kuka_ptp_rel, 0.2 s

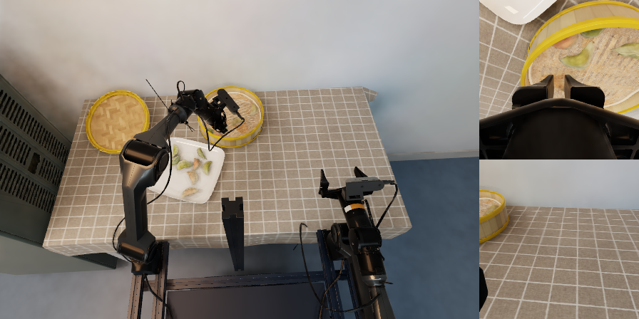R joints -2 1 1 -2 18 0, 178 -304 176, 97 -1 -25, -1 -100 3, 100. L joints -21 119 -97 -21 51 47, 437 51 111, 22 -37 -90, 86 50 0, 13. Camera -167 14 936, 48 -2 -88, -6 -100 -1

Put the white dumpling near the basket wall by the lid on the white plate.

L: PTP_REL {A1 0.12, A2 -0.12, A3 0.37, A4 -0.39, A5 -0.16, A6 0.24}
L: GRIP(9.4)
